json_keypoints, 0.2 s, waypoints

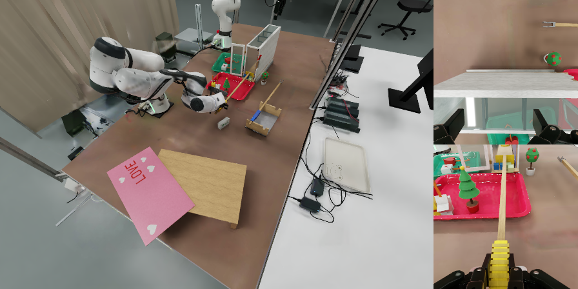R 433 -349 82, 2 80 -60, 100 -3 0, 24. L 519 291 403, -1 1 -100, -4 -100 -1, 87. Camera 846 -1158 864, -30 51 -81, 87 48 -2
{"right": {"points": [430.4, -445.3, 153.6, 410.8, -348.3, 82.2, 455.1, -349.6, 82.0]}, "left": {"points": [520.0, 290.5, 522.6, 517.0, 237.6, 402.3, 521.5, 344.8, 402.9]}}

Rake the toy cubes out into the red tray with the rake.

{"right": {"points": [428.8, -478.9, 153.8, 418.6, -384.6, 79.6, 438.6, -384.5, 79.6]}, "left": {"points": [519.9, 290.7, 522.6, 517.0, 237.6, 402.4, 521.5, 345.1, 402.9]}}
